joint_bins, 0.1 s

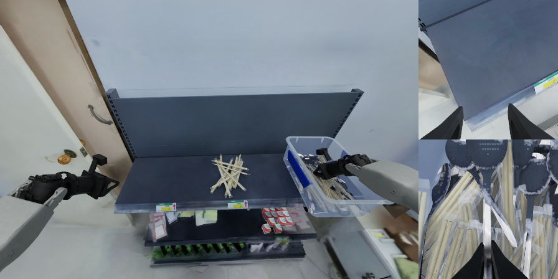R joints -43 -66 60 79 -65 -41 12, 665 -477 64, 49 18 -86, 33 -94 -1, 7. L joints -18 57 15 -111 39 50 25, 528 447 177, 62 -28 -73, -43 -90 -2, 44. Torso joints -135. Base. Camera 154 62 707, 77 0 -64, 0 -100 0

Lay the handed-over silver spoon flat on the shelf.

129 123 127 134 126 129 128 0 135 133 116 123 126 122 126 124 128 128 128 128
